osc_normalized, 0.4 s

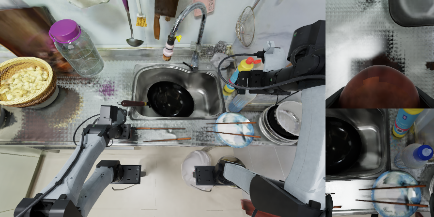R 275 -277 310, 48 0 -88, -2 -100 -1, 98. L 197 223 32, 30 -2 -95, -5 -100 1, 63. Camera 4 8 709, 42 2 -91, 1 -100 -2

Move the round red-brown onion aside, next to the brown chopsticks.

[0.000, 0.000, 0.000, 0.000, 0.000, 0.000, -1.00, -0.005, -0.008, -0.060, 0.000, 0.000, 0.000, -0.17]
